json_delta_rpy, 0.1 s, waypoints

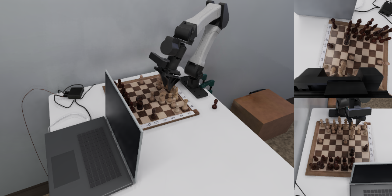R 192 63 105, 46 5 -89, 13 -99 1, 33. Camera 584 732 644, -31 -72 -62, -92 39 0

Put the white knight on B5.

{"arm": {"position": {"x": 10.4, "y": 0.2, "z": 8.5}, "rotation": {"roll": 0.7, "pitch": -1.4, "yaw": -1.1}}}
